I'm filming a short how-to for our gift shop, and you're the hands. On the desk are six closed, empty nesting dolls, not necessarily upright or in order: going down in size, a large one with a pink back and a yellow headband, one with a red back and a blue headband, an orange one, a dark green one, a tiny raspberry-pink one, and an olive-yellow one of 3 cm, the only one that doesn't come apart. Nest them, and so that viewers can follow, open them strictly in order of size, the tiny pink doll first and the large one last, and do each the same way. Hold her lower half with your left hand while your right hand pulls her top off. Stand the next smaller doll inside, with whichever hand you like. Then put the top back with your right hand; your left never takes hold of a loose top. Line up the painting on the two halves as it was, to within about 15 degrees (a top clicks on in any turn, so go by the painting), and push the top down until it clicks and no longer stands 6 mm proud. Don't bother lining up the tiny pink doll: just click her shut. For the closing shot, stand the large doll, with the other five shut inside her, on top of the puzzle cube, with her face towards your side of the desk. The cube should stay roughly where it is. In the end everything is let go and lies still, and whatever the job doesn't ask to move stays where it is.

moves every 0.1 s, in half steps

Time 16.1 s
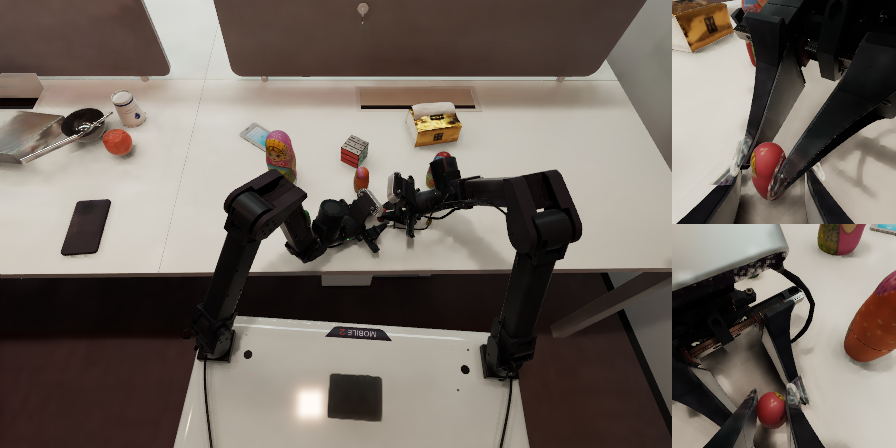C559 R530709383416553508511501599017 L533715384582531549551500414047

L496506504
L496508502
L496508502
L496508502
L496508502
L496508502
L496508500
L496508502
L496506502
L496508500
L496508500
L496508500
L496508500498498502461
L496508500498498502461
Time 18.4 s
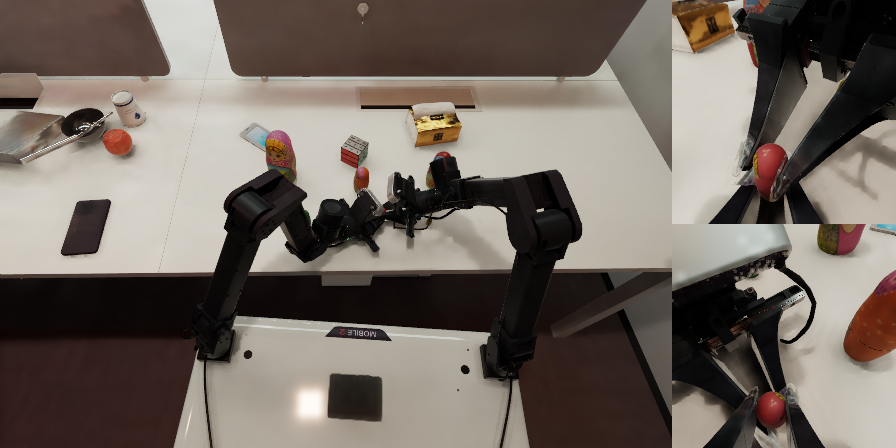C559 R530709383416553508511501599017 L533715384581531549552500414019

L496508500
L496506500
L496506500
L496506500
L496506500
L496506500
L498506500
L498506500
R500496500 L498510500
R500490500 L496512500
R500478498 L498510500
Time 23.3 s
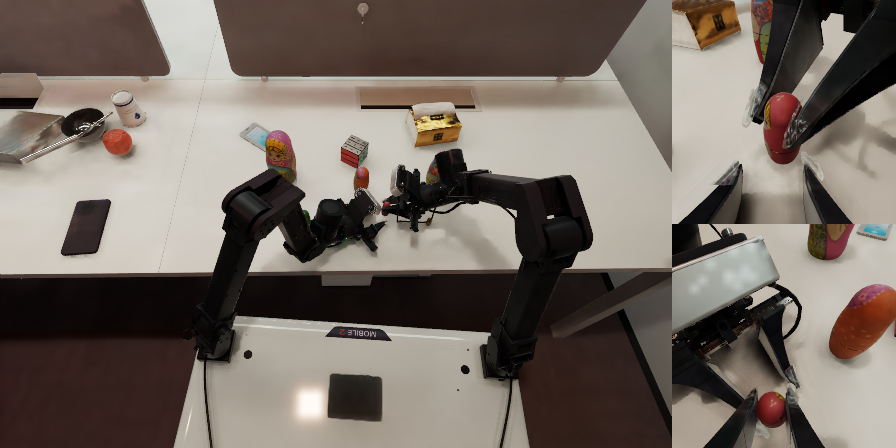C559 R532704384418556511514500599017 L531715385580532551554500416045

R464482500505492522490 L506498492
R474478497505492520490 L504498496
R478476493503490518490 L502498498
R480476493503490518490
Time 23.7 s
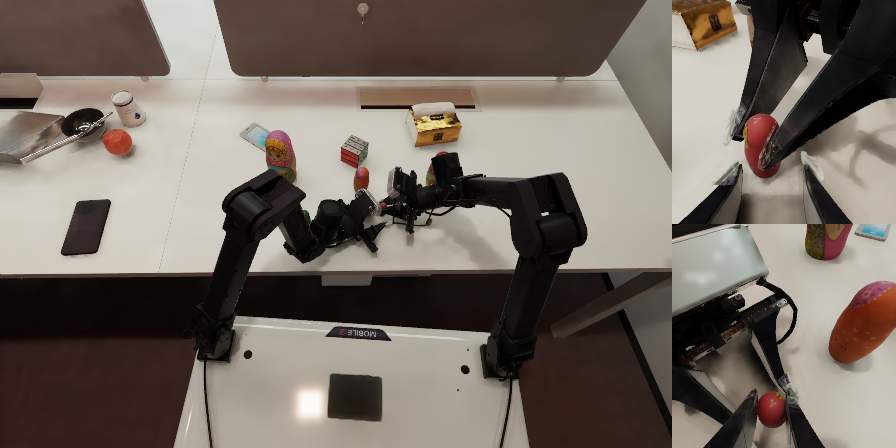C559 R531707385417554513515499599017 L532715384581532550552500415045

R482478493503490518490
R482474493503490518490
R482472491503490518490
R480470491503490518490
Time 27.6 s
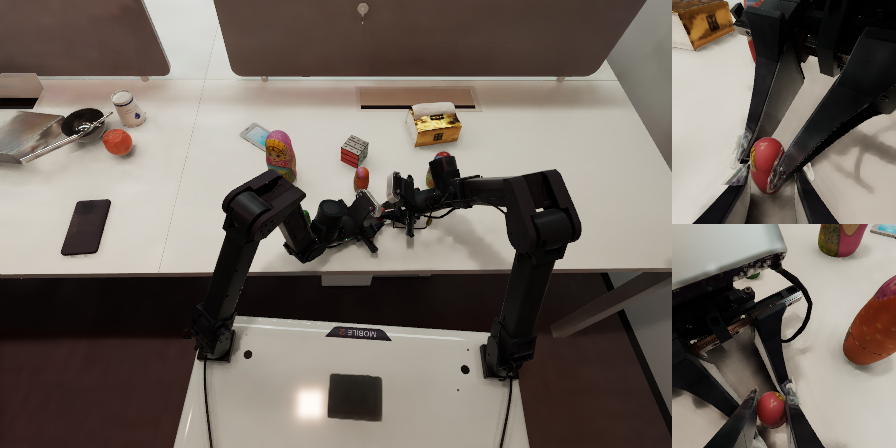C559 R530709383415553508510500600017 L532715384581532549552500415027

R486472493501492514490 L500500502500500500475
R486474493503492514490 L502500498500502500489
R484472493503492514490 L502500498500502500489
R486474495503492514490 L502500498500502500490
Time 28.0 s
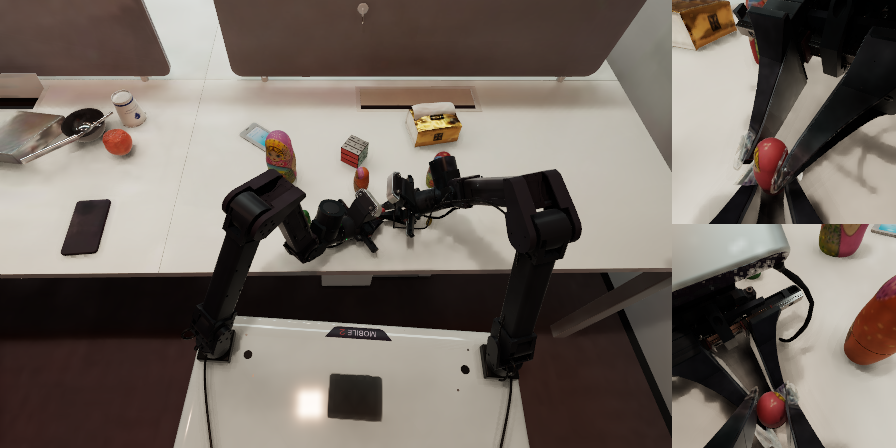C559 R530709383415553508509501600017 L532715384581532550552500415019

R486474495503492514490
R486474495503492514490
R486474495501492514490
R486474495501492514490
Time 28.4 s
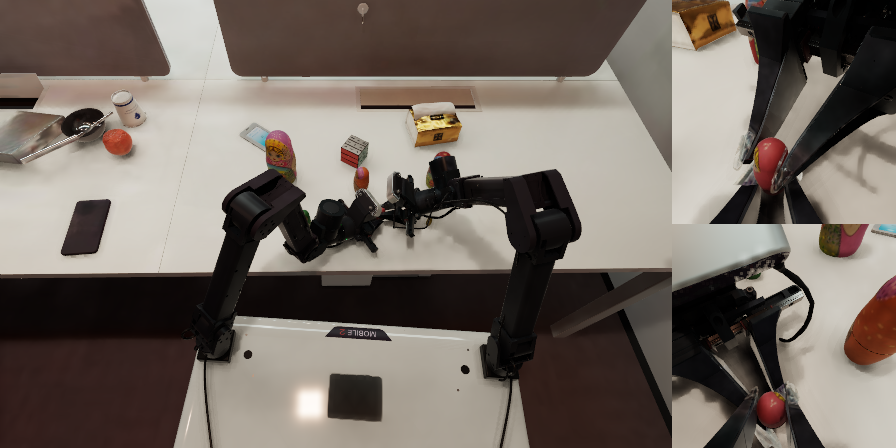C559 R530709383415553507509501600017 L532715384581532549552500415019

R486474495503494514490
R488474495503494514490
R488474497503494514490
R488474495503494512490
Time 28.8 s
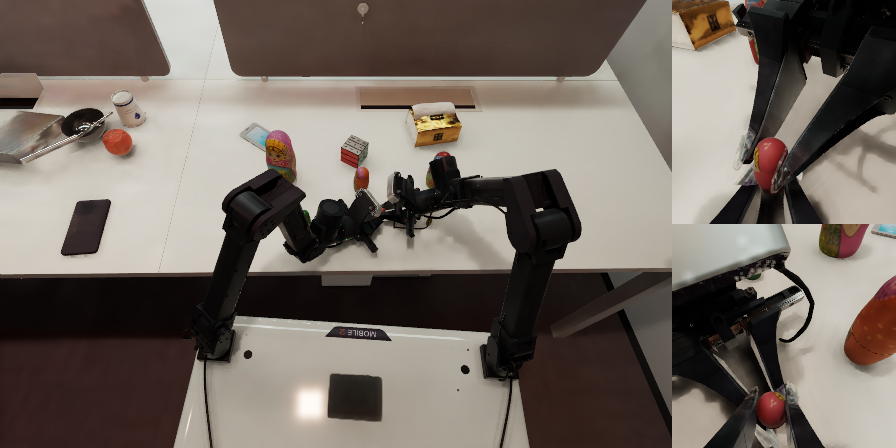C559 R530709383415552507509501600017 L532715384581532549552500415019

R488474495503492512490
R488474497503494512490
R488474495503494514490
R488474497503494514490
R488474497503494512490
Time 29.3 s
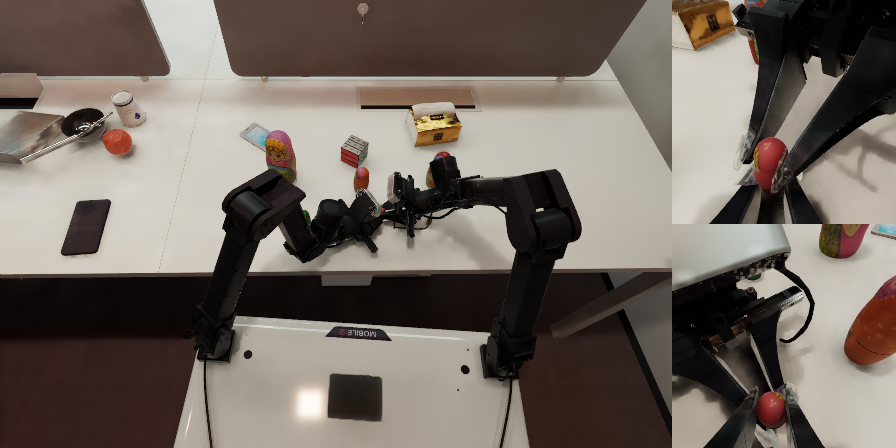C559 R530709383415552507509501600017 L532715384581532549552500414019

R488470495503494512490 L500504500
R488464497503494512490 L500506500
R488452497503494512490 L500506500
R488440497503492514490 L498506500
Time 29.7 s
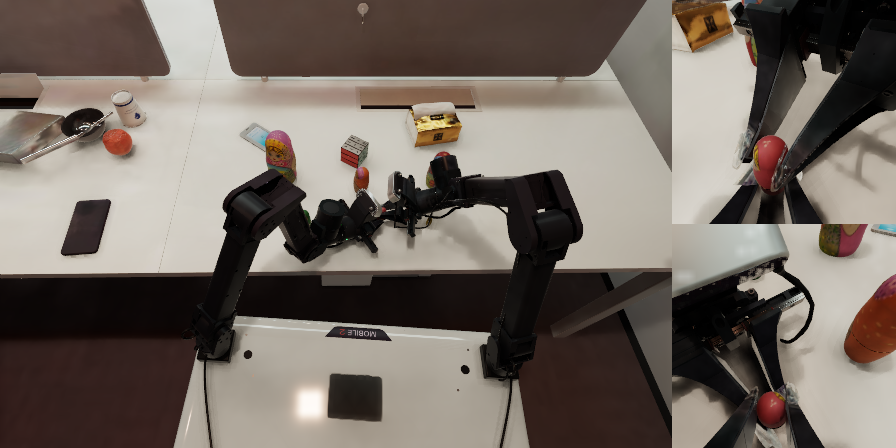C559 R530708383415553507510502600017 L533715383582531548551500414019

R488424497505492514490 L496506502
R490418492503492514490 L494506504
R514416495503492514490 L494504506
R534418500501492514490 L494500506498494502490
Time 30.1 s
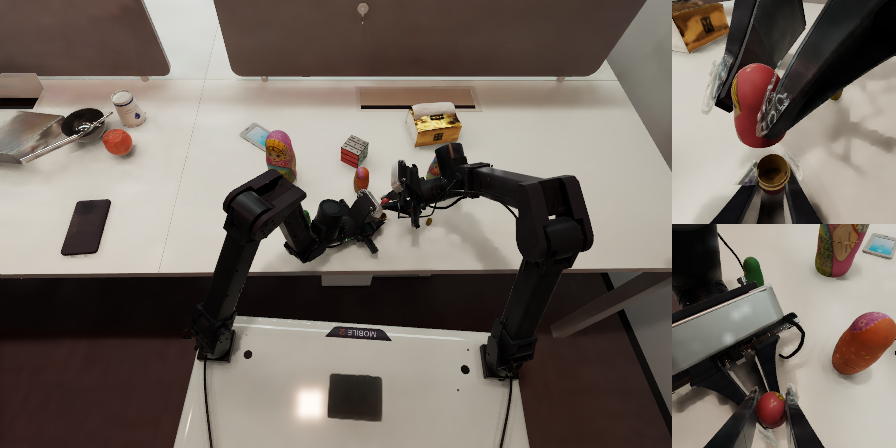C559 R532698384415552507509501600017 L533715383582531547550500413019

R579428510501494514490 L494502504498494502490
R607440515503494514490 L492502506500494502490
R625460518503494514490 L492500508500494502490
R625480516501492514490 L492500508500494502490
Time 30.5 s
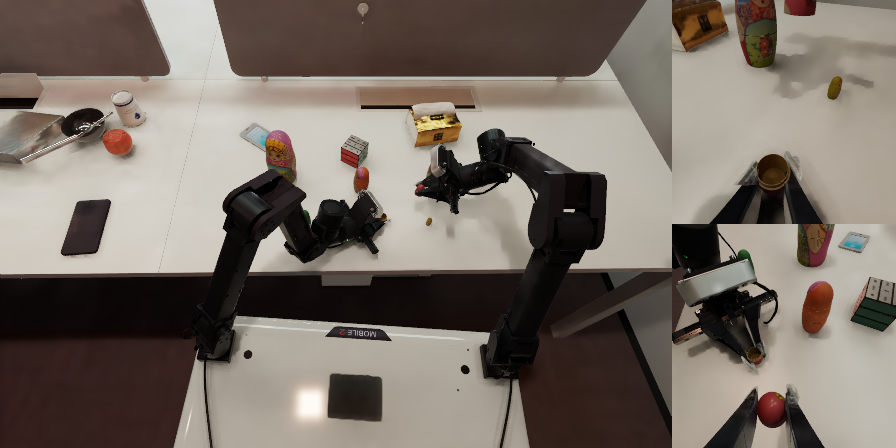C559 R555692389415552507509501600017 L533715383583532547549500413019

R603490513503492514490 L490502508500494502490
R583494514505494516490 L490500510500492500490
R551492512507496514490 L492500510500494500490
R528492509505498512490 L492500510500494500490
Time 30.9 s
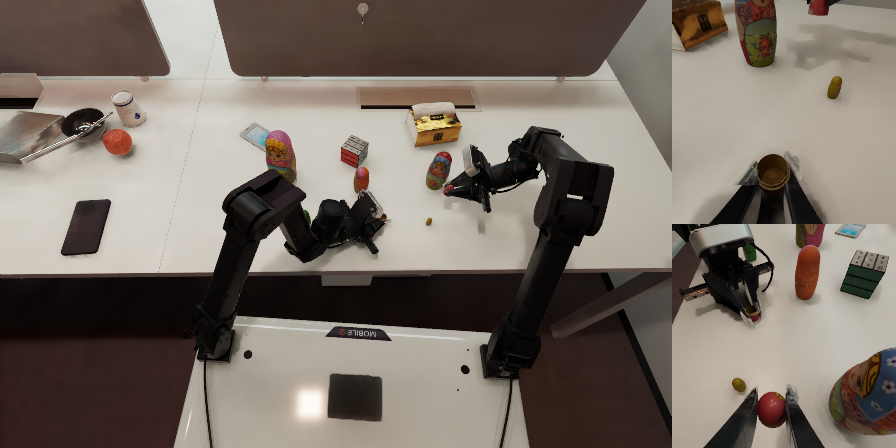C559 R572695391414551503505502600017 L533715382583532547549500413019

R508486508505500512490 L492500510500494500490
R498482508505502512490 L490500510500494500490
R492480506504504510490 L492500510500494500490
R492478508504504510490 L492500510500492500490
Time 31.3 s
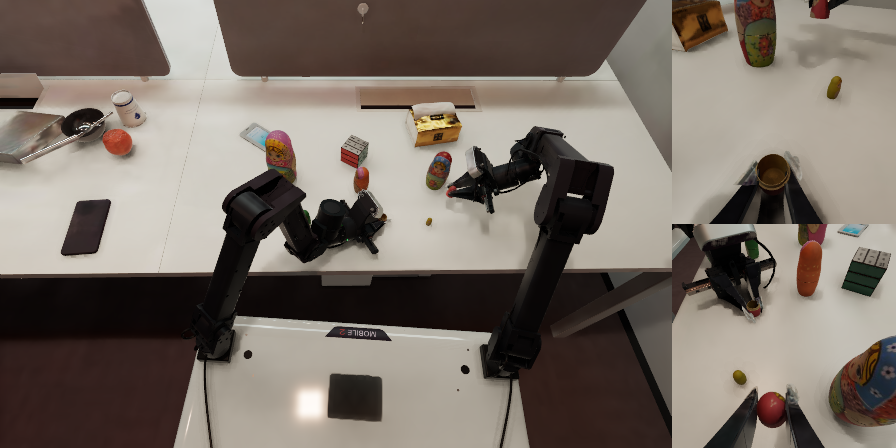C559 R573696391414551503504502600017 L533715382583532546549500413019

R492478508506504510490 L490500510500492502490
R492476508504504510490 L490500510500492502490
R492476508504504510490 L490500510500492500490
R492474508504504510490 L490500510502492500490
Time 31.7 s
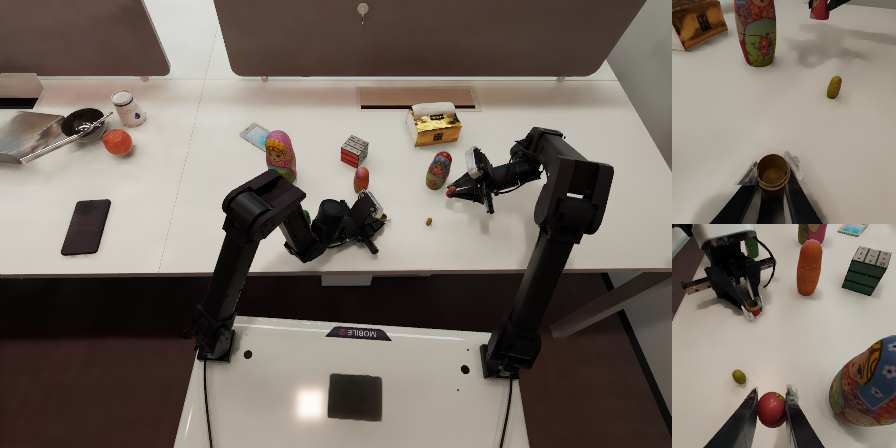C559 R573696391414551503504502600017 L533715382583532546549500413019

R492474508504504510490 L492500510502492500490
R492476508504504510490 L492500510502492500490
R492476508504504510490 L493500512502492500490
R492474508504504510490 L491500512500492500490
R492474508504504510490 L491500512500492500490
R492474508504504510490 L491500512500492502528
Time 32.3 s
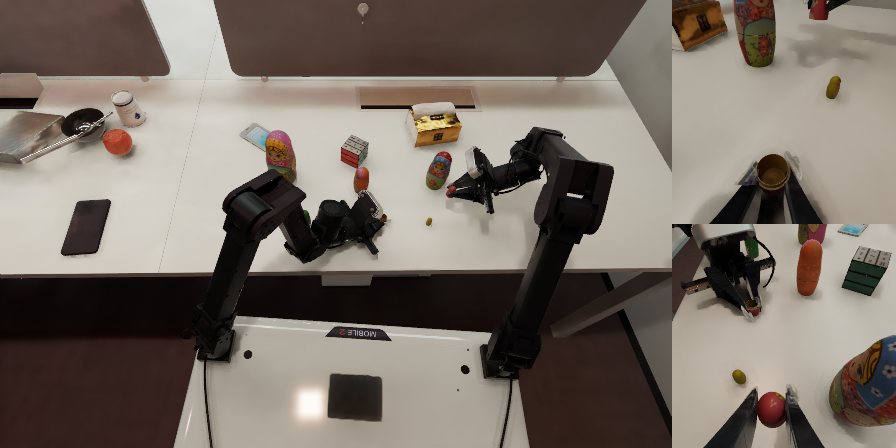C559 R573696391414551503504502600017 L533715382583532546549500413022

R492476508504504510490 L491500512500492502528
R490474508504504510490 L491502512500492502520
R492476508504504510490 L489500515502492500500
R492478508504504510490 L489500517502492500500
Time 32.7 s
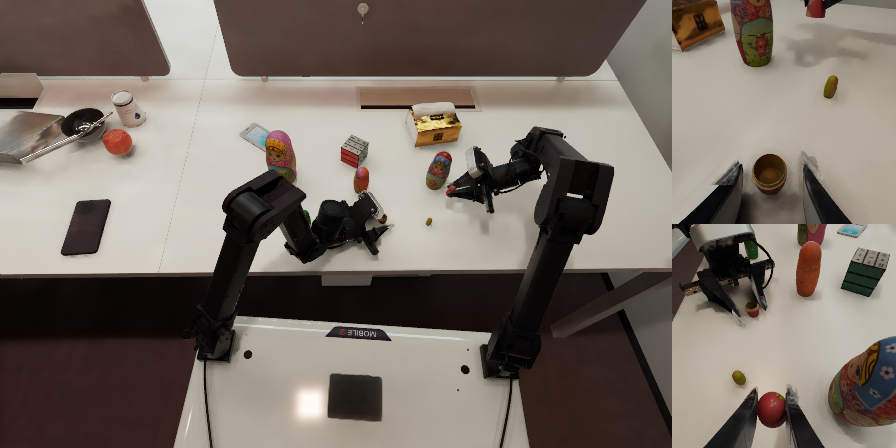C559 R573696391414550503504502600017 L533715382583532546548500412045

R492478508504502510490 L489500517502492500500
R492480508504502510490 L489500517502490500500
R492480506504504510490 L489500517502490500500
R492484506502504510490 L489500517500490500500
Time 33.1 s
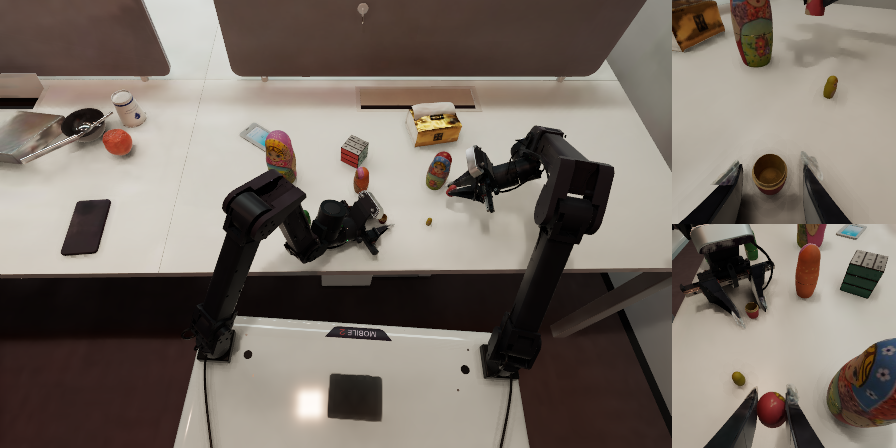C559 R573696391414550503504502600017 L533715382583532546548500412045

R492484506504504510490 L489500517500490500500
R492482506504502510490 L489500515500490500500
R492482506504502510490 L489500515500490500500
R492480506504504508490 L489500517500490500500
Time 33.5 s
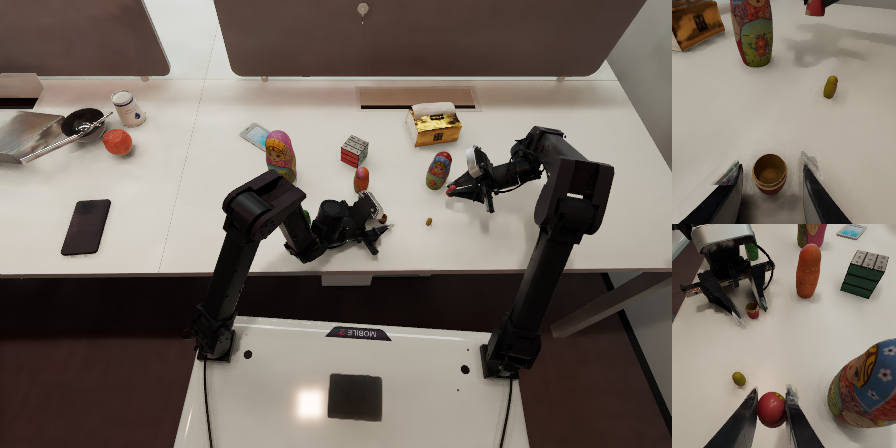C559 R573696391413550503504501600017 L533715382583532546548500412045

R492482506502504508490 L489500517500490500500
R492482508504504508490 L489500515500490502500
R492482506504502510490 L489500517500490500500
R492482506504502510490 L489500517500490500500
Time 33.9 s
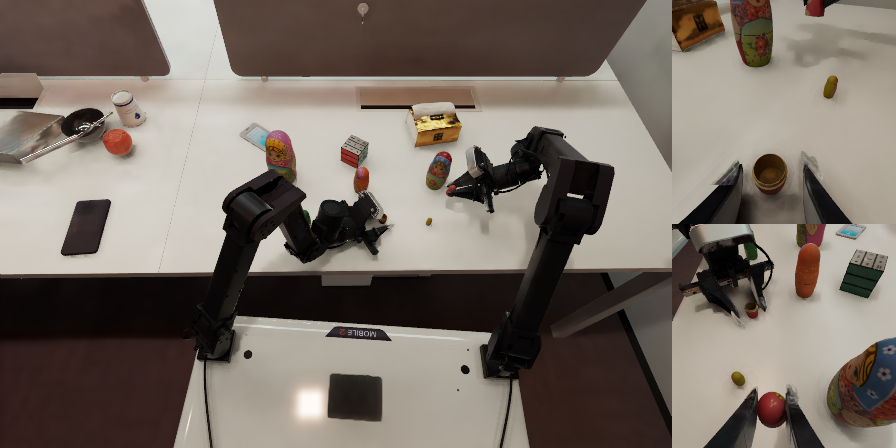C559 R573696391413550503505501600017 L533715382583532546548500412045

R492480506502502510490 L489500515500490500500
R492482506502504508490 L489500515500490500500
R492484506502504508490 L489500517500490500500
R492486506504502510490 L489500517500490500500
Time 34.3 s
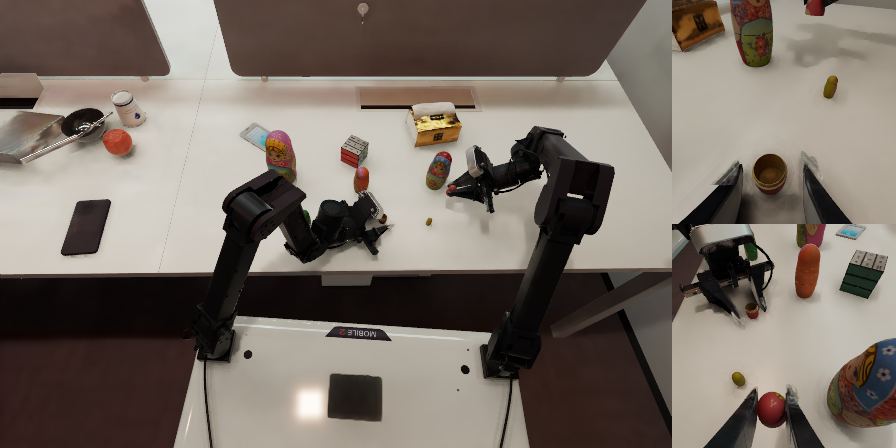C559 R573696391413550503505501600017 L533715382583532546548500412045

R492482506504502510490 L489500517500490500500
R492482506502502510490 L489500517500490500500
R492482506502504508490 L489500517500490500500
R494484506502504508490 L491500512500492500500
